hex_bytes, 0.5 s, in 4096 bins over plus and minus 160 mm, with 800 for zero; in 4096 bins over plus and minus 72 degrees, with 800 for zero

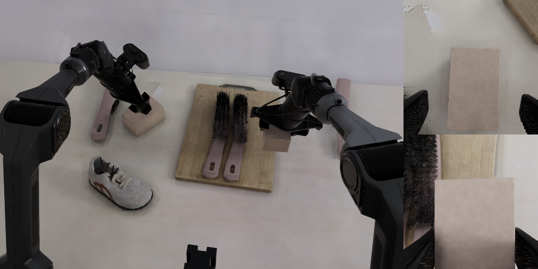R 182 781 666, -14 92 37, 98 18 -9, 64. L -169 787 766, 31 91 28, 68 0 -74, 82. Camera 885, 0 77 64, 100 0 0

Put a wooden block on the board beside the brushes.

887755A3A7DF807843C578008008008008008002DE
